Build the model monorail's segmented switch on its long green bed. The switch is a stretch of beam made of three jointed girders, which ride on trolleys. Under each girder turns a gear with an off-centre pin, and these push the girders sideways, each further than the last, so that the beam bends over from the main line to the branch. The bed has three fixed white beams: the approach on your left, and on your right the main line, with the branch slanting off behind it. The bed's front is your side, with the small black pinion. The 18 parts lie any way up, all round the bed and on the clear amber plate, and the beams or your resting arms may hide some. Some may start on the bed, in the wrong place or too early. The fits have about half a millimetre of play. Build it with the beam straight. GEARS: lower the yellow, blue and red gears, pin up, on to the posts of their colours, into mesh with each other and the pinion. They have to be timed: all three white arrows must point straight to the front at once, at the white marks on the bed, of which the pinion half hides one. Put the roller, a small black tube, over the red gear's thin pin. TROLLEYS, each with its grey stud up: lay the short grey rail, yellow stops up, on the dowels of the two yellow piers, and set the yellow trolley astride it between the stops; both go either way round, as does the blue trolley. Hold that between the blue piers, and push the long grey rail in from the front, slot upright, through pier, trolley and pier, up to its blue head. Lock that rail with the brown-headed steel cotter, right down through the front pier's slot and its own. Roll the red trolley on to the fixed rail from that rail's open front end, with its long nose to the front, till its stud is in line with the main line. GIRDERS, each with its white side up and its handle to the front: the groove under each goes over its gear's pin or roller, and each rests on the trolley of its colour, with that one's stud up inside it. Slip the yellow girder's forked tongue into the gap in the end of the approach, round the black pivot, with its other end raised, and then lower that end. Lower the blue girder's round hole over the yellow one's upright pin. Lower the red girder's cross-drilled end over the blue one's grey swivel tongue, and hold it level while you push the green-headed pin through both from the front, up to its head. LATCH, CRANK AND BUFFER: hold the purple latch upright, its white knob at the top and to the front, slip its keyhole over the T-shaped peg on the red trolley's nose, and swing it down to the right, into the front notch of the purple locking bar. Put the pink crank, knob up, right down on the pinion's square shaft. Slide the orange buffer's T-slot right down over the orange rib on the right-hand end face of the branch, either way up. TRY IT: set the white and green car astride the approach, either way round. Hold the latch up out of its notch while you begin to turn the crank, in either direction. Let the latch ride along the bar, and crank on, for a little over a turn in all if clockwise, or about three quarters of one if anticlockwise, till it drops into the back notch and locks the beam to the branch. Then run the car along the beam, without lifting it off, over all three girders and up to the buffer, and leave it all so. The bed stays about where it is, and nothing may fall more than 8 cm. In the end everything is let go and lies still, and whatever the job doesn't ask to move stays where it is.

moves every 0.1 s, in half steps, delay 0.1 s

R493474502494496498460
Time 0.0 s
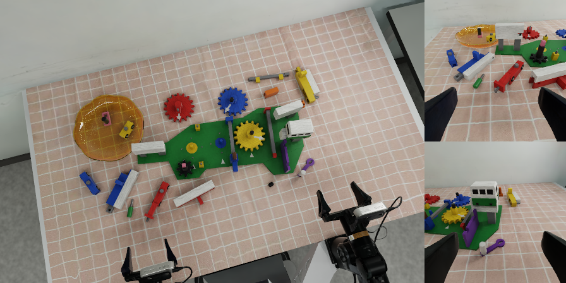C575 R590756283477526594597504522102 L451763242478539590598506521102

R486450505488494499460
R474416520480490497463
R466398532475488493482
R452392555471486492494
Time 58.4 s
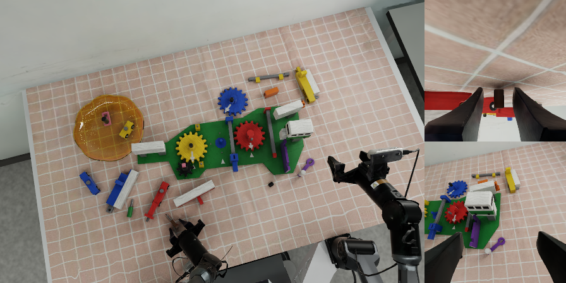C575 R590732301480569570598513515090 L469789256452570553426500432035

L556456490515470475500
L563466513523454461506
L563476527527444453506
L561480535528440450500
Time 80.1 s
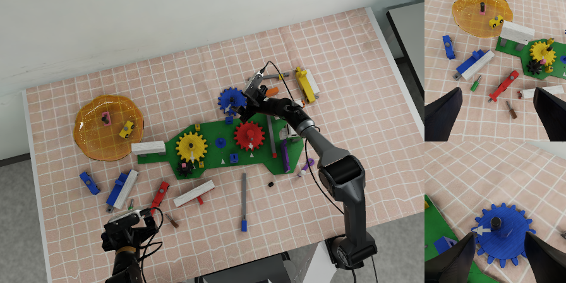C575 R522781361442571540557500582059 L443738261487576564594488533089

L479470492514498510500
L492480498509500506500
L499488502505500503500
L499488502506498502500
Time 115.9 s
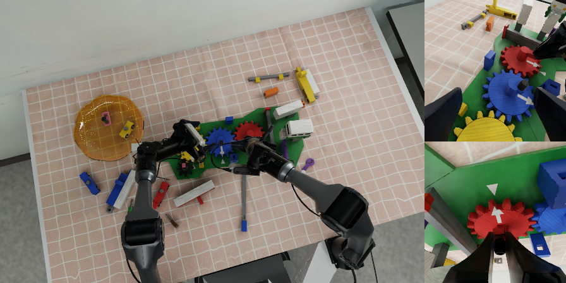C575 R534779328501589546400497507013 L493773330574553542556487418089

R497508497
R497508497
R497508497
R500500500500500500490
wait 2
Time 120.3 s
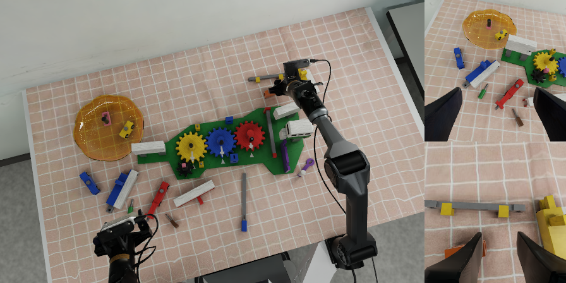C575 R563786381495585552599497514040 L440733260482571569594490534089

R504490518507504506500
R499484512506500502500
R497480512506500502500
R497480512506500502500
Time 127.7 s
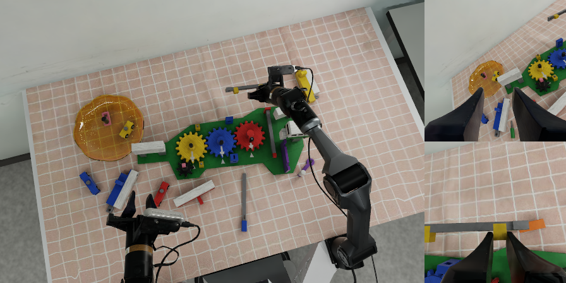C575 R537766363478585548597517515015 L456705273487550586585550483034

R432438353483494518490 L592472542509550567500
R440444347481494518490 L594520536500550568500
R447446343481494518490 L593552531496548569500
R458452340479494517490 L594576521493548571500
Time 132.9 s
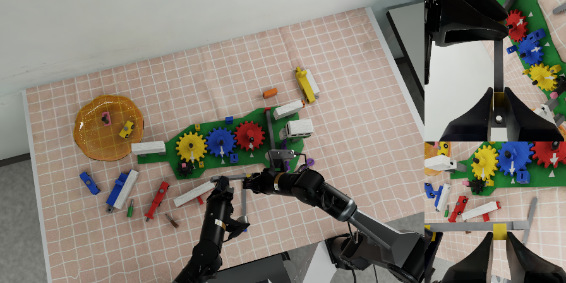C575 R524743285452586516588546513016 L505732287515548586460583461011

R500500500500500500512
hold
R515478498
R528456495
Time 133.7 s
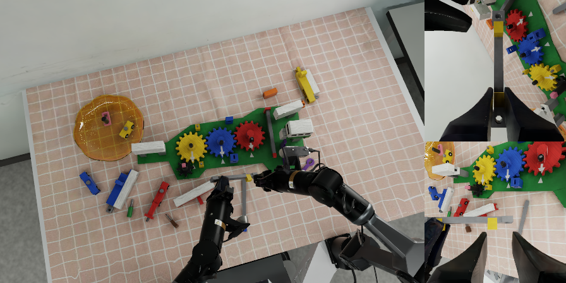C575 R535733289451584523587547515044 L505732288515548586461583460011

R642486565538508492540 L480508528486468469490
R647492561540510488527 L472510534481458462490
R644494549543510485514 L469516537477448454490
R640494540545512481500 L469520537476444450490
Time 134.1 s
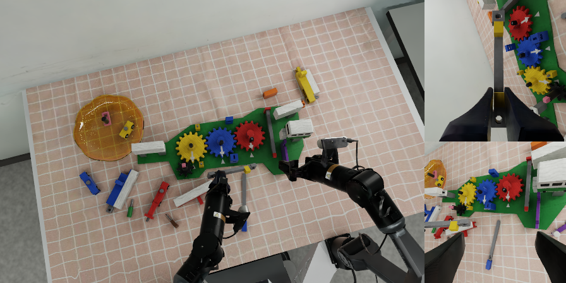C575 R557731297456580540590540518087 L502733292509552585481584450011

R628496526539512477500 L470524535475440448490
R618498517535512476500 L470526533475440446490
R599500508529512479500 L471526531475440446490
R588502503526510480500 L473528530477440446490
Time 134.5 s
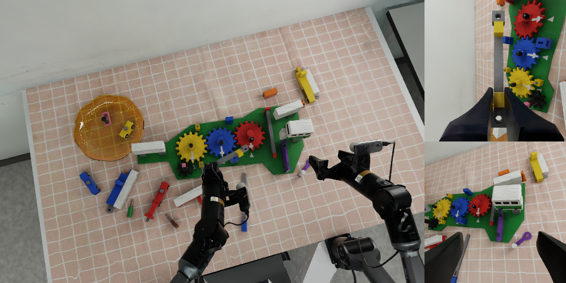C575 R578731301468574559595525519089 L498737298499562578523577440011

R568502502519510482500 L476530527477440446490
R554500500517508484500 L479530525477440446490
R532498503511506491500 L481534524479440447490
R519498505505504495500 L485538525479440449490
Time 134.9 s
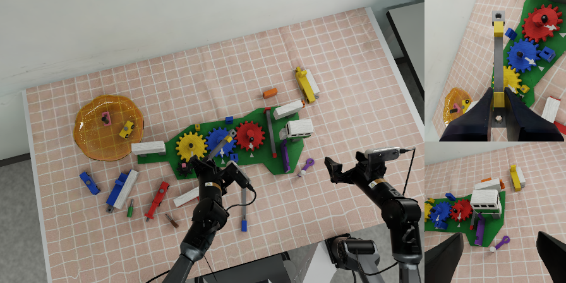C575 R588732300478570568597514517089 L494742303494572569562557446011

R509500505 L486554529479438449490
R505500505 L487568532481438449490
R505500505 L485588533482438452490
R505500505 L484598535485438455490
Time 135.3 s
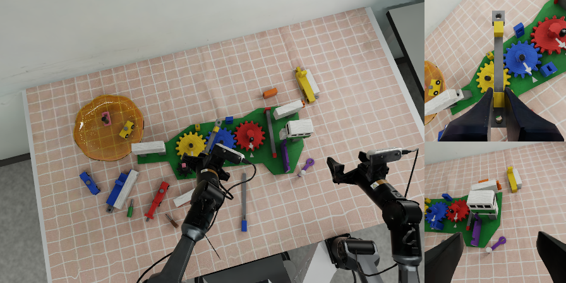C575 R590732300479569569598513517089 L492751308493581558590531468011

R503500503 L485600533491444458490
L485598531493450463490
L487586524496460470490
L490582516494466476490
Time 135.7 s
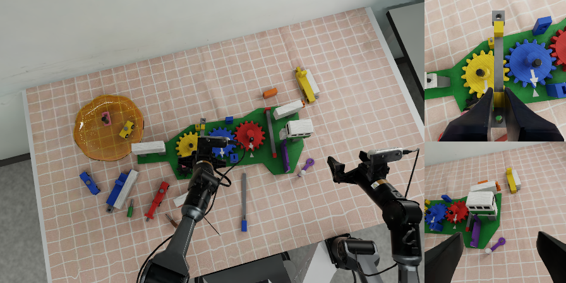C575 R590732301479569570598513517089 L489770313493586550600508500011

L494566507496480484490
L499554502498490491490
L502532499
L502516499
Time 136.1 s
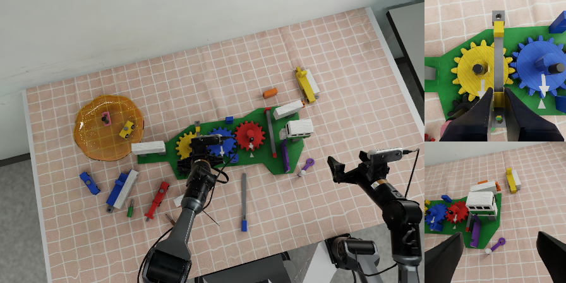C575 R590732301479569570598513516089 L488778314494588547600502509012

L501506498
L501504498
hold
hold
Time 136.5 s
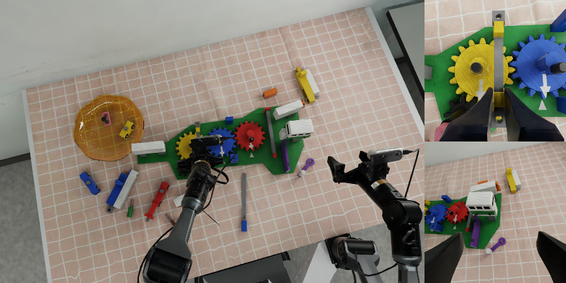C575 R590732301479569570598513516089 L488779314495588548600501509012

hold
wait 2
L502504501502498501490
L504506499504498499490
L502508499
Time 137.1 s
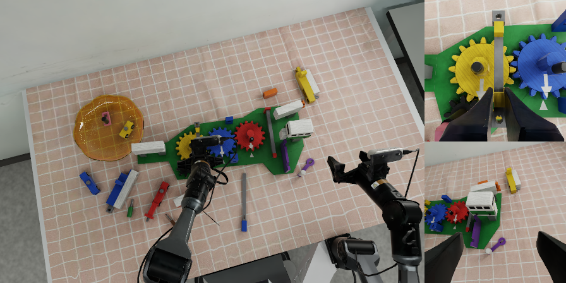C575 R590732301479569570598513516089 L488780314494587548600501510012

L506510500
L506508500
L506508500
L507510498
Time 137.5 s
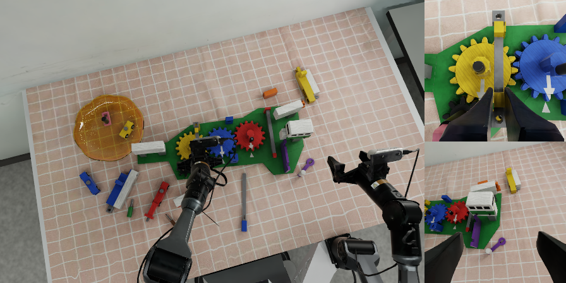C575 R590732301479569570598513516089 L487781314494587550599500511012

L507512498
L507508498
L507508498
L505510495
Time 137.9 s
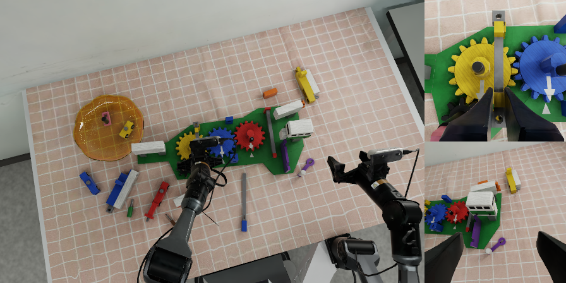C575 R590732301479569570598513516089 L487781315494586550599500511012

L505508495
L505508495
L505508495
L505508495
L505508497
L503508497
hold
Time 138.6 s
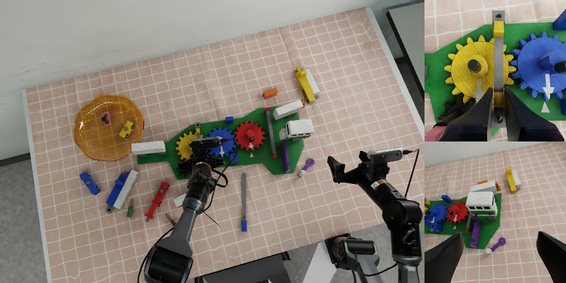C575 R590732301479569570598513516089 L488783314495587550600501510012

L498496499
L498494499
L498494499
L498496499
L500496500
L498496499
L498496499
L500496500
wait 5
L498504499
L498510499
L498510499
L498510499
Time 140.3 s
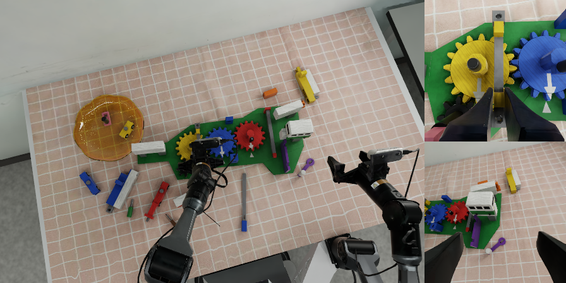C575 R590732301479569570598513516089 L488783314495587550600500510012

L498510499
L498510499
L498510499
L498510499
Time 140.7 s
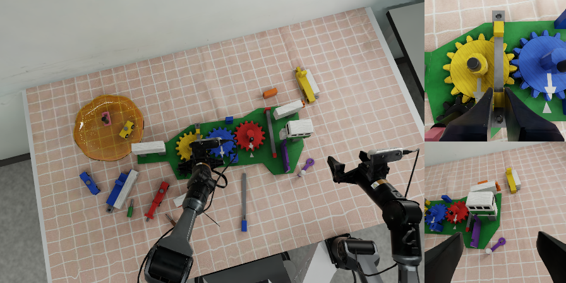C575 R590732301479569570598513516089 L488783314495586550599500510012

L500508500
L498508499
L498508499
L500506500
L500506500
hold
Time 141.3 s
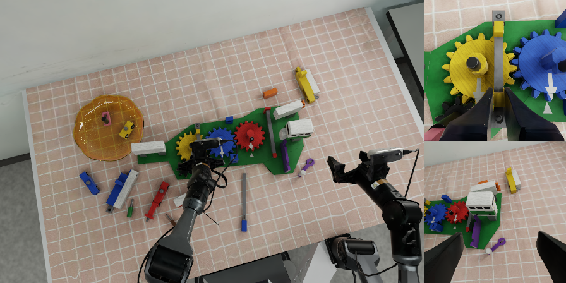C575 R590732301479569570598513516089 L488784314495586550599500510012

hold
L500502500500500500518
L500502500500500500518
L500502500499500502513
L501494502
L501490504
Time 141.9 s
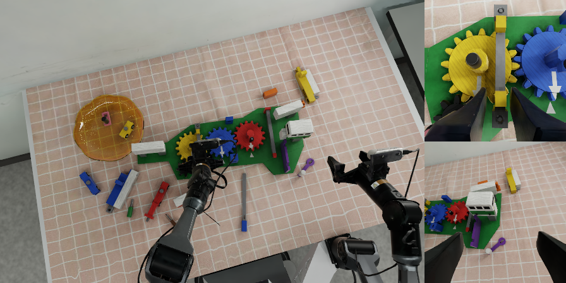C575 R590732301479569570598513516090 L488786313494587549599501511028

L503490505
L503492503
L503492503
L501492504
L503468490
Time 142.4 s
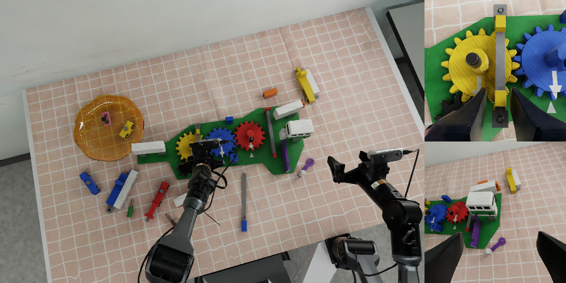C575 R590732301479569570598513516090 L488786313494587549599501510028

L502446476
L500410471
L495392465500498500500
L486374461498496499513
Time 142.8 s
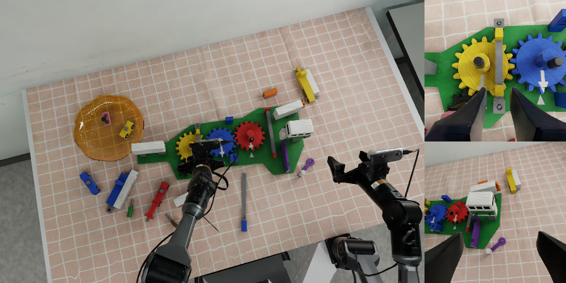C575 R590732301479569570598513516090 L488775311493586550599502510028

L482358458498496499513
L470364457488506497507
L459378454480514497500
L440434477475526493500
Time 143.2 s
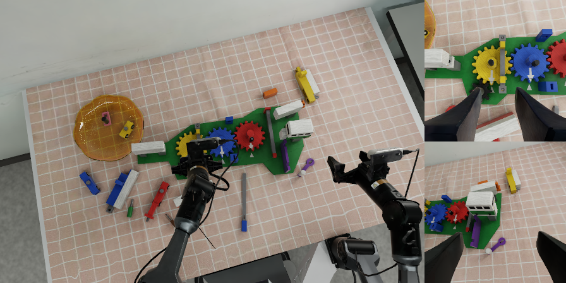C575 R590732301479569570598513516090 L485752305494587548600502509041

L427480501473532491500
L416520529479538486500
L409542546484542481500
L398548555497542481500
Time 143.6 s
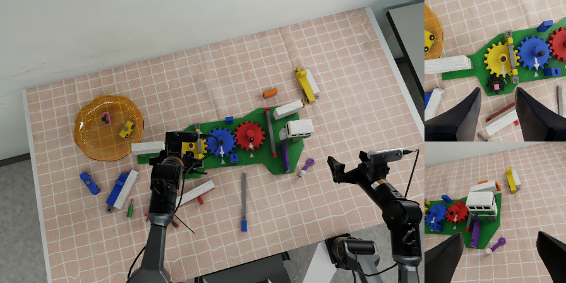C575 R590732301479569570598513516090 L470747308508593536599495490041

L389542559508540477500
L377532558520538479500
L369526556530536481500
L362526552537530485500
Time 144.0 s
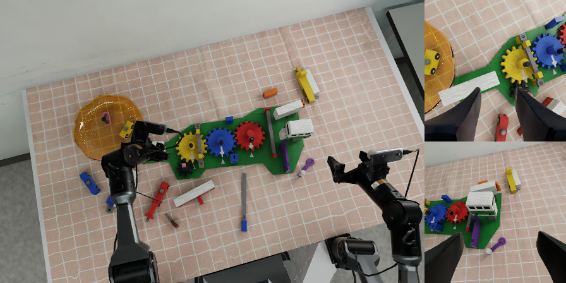C575 R590732301479569570598513516090 L449754317527588539594486468041

L359528547542526489500
L371544542541520493500
L382560538539516494500
L408574535532510498500
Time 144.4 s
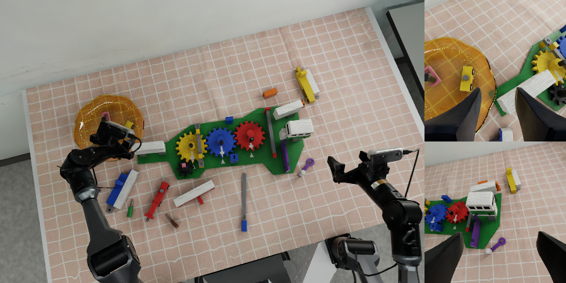C575 R590732301479569570598513516090 L429760323536578552589489455041

L427582532525504499500
L453578527516500500500
L469572523510498501500
L483558518506496500500
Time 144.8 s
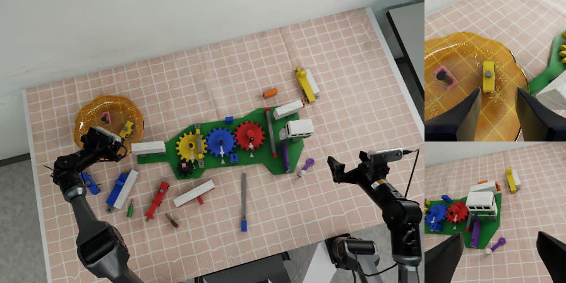C575 R590732301479569570598513516090 L418775328538571559587495450041

L490548514
L494530509
L495518505
L498512501
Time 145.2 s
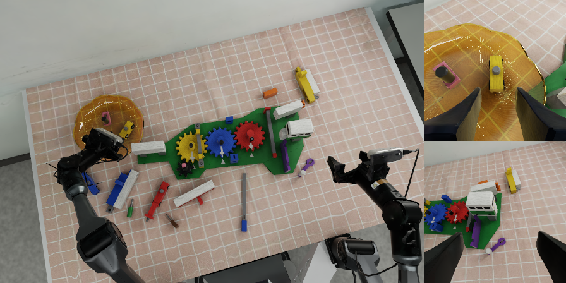C575 R590732301479569570598513516090 L417780330537571560587497450041

L498510499
L498510499
L498510499
L498508499
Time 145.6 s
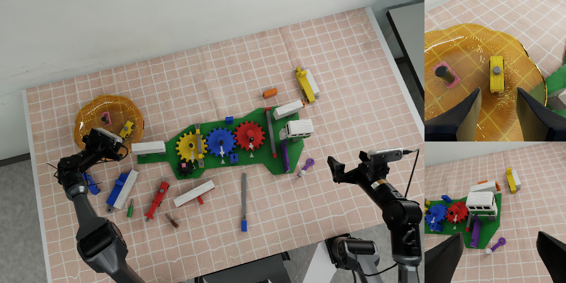C575 R590732301479569570598513516090 L417780330537570561587496451041

L498506499
hold
hold
hold
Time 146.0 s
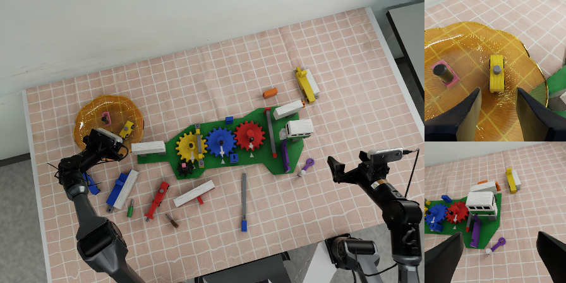C575 R590732301479569570598513516090 L417781330537570561588495452041

hold
L504512509499502498500
L510524517
L512528524
L519526530
L517516529
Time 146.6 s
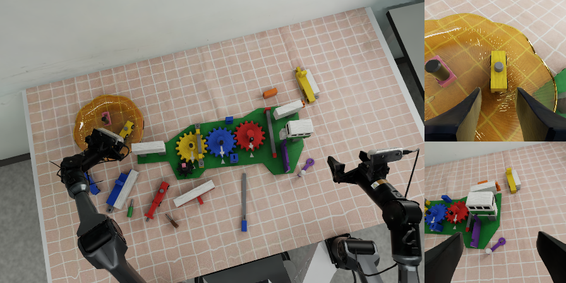C575 R590732301479569570598513516090 L417786331538570560587494452041

L514508525
L509502519
L506498516
L505494514
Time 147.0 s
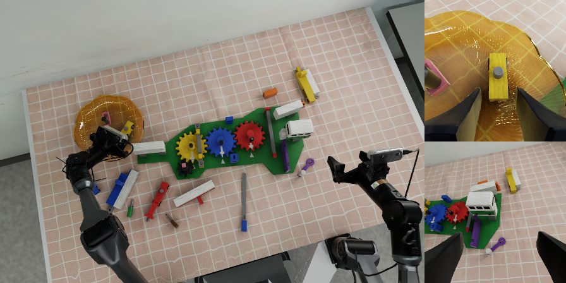C575 R590732301479569570598513516090 L419790334538570560587494451041

L504492509
L504492509
L504492507
L504492507
L502492507
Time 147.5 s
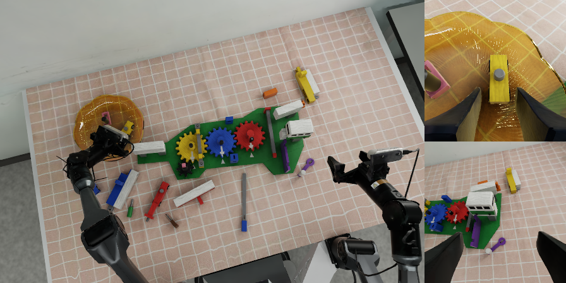C575 R590732301479569570598513516090 L420790335538570560587494451041

L501494504502500501460
L501496502500500500460
L500500500500500500474
L500500500500500500475
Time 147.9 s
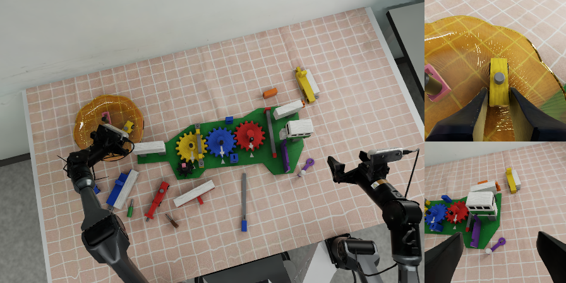C575 R590732301479569570598513516090 L420789336538570561587494452025

L500500500500500500475
L500500500500500500475
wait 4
L497474497
L492446498
L504406499498496506490
L516374502499494512490
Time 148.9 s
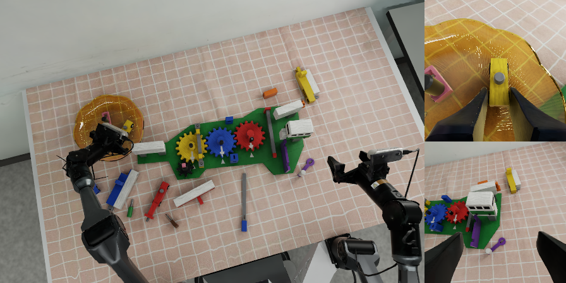C575 R590732301479569570598513516090 L419784336537570560588494453025

L528350503500488516490
L538340504501482519490
L538338498505478520490
L533338492509474521490
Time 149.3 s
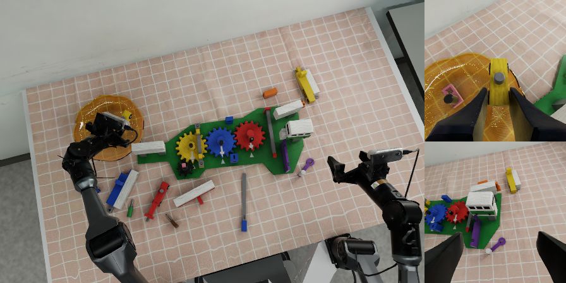C575 R590732301479569570598513516090 L426759337526573563591502459025

L542374484504470516490
L554412475495468509490
L581480462481466503490
L598530450469464500490
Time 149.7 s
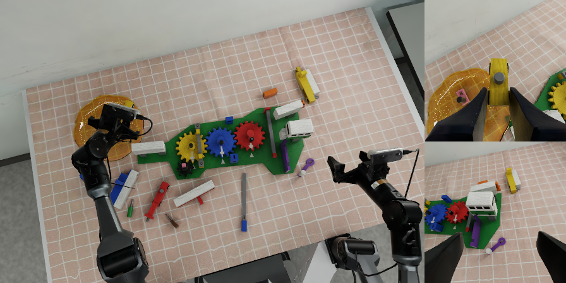C575 R590732301479569570598513516090 L436741334511575565596508474025

L601550442468460502490
L595548439474458505490
L583528439487458509490
L576514442497460512490
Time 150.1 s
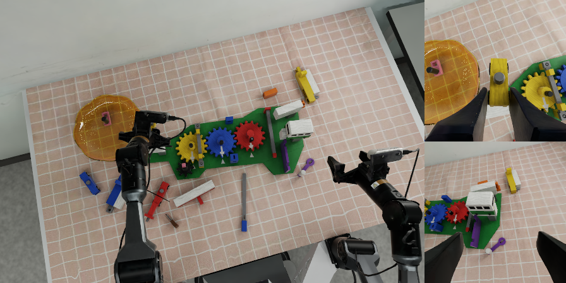C575 R590732301479569570598513516090 L453749325499586551599506491025

L570502448507464512490
L566496454515466514490
L558516487527474509490
L551536518536482506490
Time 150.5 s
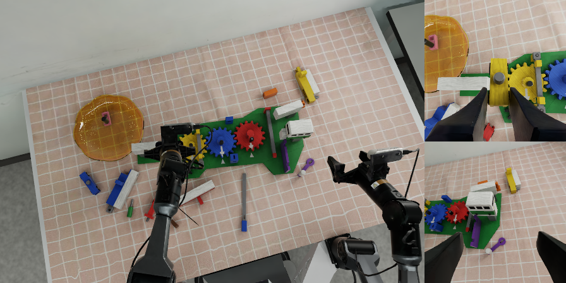C575 R590732301479569570598513516090 L468752315481584551598514513025

L563556529538496498490
L580566528534506490490
L592570512523516485490
L593568500515520481490
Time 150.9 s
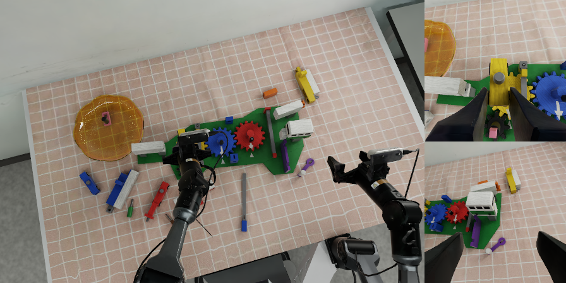C575 R590732301479569570598513516090 L478761319482574564598509517025

L563560496509514488490
L532556496504508493490
L511544499
L501536498
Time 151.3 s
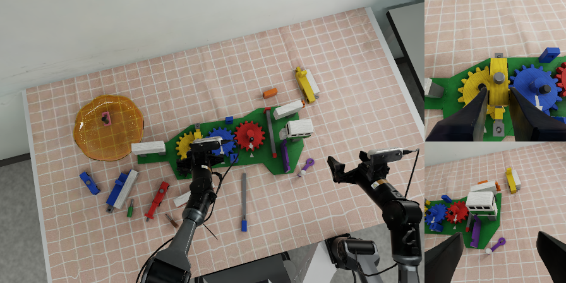C575 R590732301479569570598513516090 L488771318491572569599501512025

L499524498
L499514498
L499508498
L499508498
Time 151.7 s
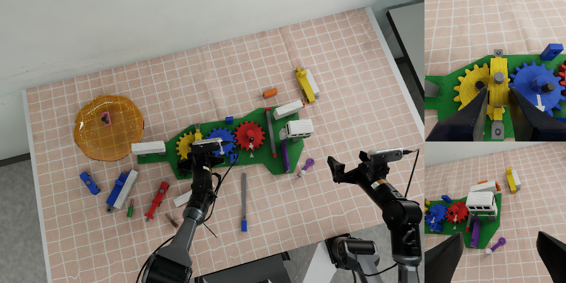C575 R590732301479569570598513516090 L488774319492571570599500512025

L499508498
L499508498
L499506498
L499504498
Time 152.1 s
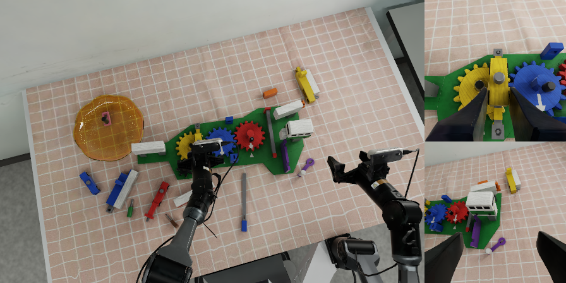C575 R590732301479569570598513516090 L488774318492571570599500511025

hold
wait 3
L500504500502500501490
L500506500504500501490
L500508500
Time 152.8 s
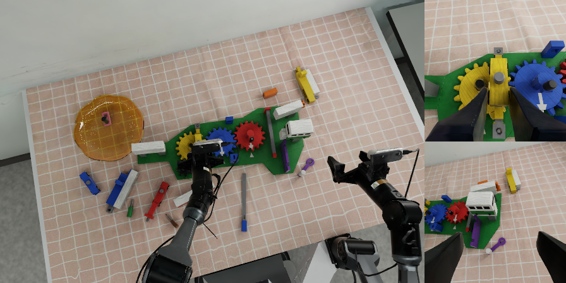C575 R590732301479569570598513516090 L487775318492571570599501511025

L502508501
L502508501
L502508501
L502508501
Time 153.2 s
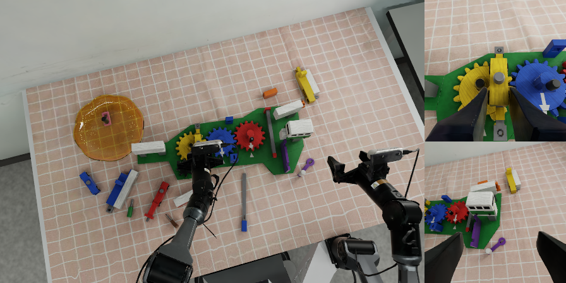C575 R590732301479569570598513516090 L487776318492570571599501510025

L502508501
L500508500
L500508500
L500504500
